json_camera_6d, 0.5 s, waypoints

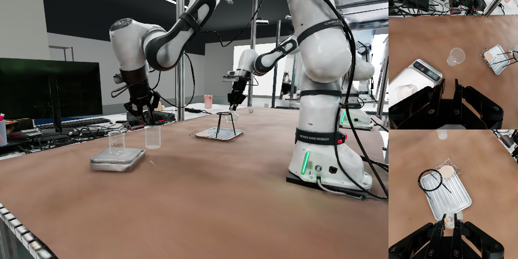R 226 -123 1381, -28 96 1, -55 -17 82, 24. L -182 -48 914, 8 73 68, 84 -41 35, 30. Camera 310, 0 -98 -21
{"right": {"position": [0.226, -0.123, 1.381], "rotation": [-0.789, -0.229, -0.571, -0.546, -0.167, 0.821], "gripper": 0.024}, "left": {"position": [-0.182, -0.048, 0.914], "rotation": [-0.532, -0.545, 0.648, 0.843, -0.412, 0.346], "gripper": 0.030}}

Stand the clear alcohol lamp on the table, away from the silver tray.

{"right": {"position": [0.336, -0.130, 1.431], "rotation": [-0.775, -0.226, -0.590, -0.564, -0.172, 0.808], "gripper": 0.000}, "left": {"position": [-0.045, -0.053, 1.059], "rotation": [-0.871, -0.263, 0.414, 0.421, -0.835, 0.354], "gripper": 0.030}}
